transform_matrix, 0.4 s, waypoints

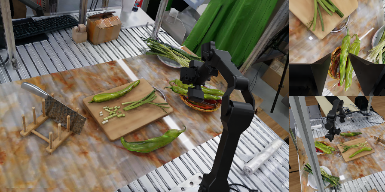R 411 -261 124, 30 -10 -95, 76 -57 30, 47. Camera -28 479 804, 48 -53 -69, -55 -80 23
matrix: 0.573 0.764 0.298 0.411 0.815 -0.570 -0.105 -0.261 0.090 0.303 -0.949 0.124; gripper: 0.047

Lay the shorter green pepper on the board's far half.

matrix: 0.629 0.706 0.325 0.421 0.773 -0.611 -0.169 -0.305 0.079 0.358 -0.930 0.102; gripper: 0.048
